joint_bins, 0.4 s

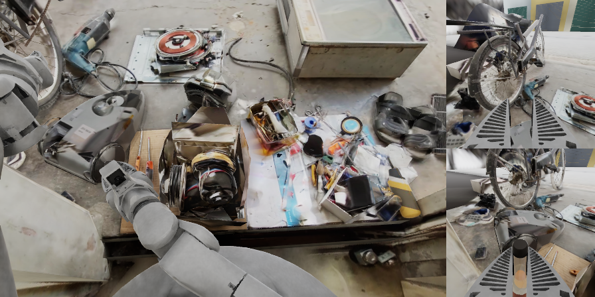R joints -29 6 -56 -64 19 -21 -10, 548 298 199, 63 60 -50, 69 -72 0, 26. L joints 34 6 -6 -109 -26 56 42, 708 437 434, 77 48 -43, 53 -85 0, 45. Camera 260 2 827, 49 -1 -87, -1 -100 0

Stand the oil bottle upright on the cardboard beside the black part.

133 139 127 167 126 155 134 0 128 128 128 128 128 128 128 98
